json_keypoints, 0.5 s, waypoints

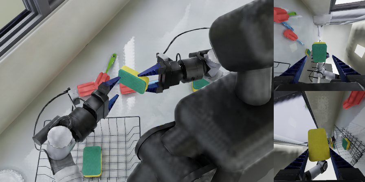R 339 79 234, 30 95 7, -15 11 -98, 66. L 351 165 250, 45 -88 -17, 6 -16 98, 93. Camera -130 373 1070, 45 -27 -85, -52 -86 0
{"right": {"points": [303.1, -34.9, 226.6, 345.0, 74.5, 276.8, 332.2, 84.3, 192.2]}, "left": {"points": [297.0, 269.6, 270.6, 354.7, 155.2, 305.5, 347.7, 173.9, 193.9]}}

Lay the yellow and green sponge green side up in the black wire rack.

{"right": {"points": [302.6, -35.6, 226.2, 341.9, 75.9, 258.8, 334.4, 81.7, 209.3]}, "left": {"points": [316.9, 214.2, 258.1, 374.7, 100.4, 295.0, 369.9, 118.5, 182.7]}}
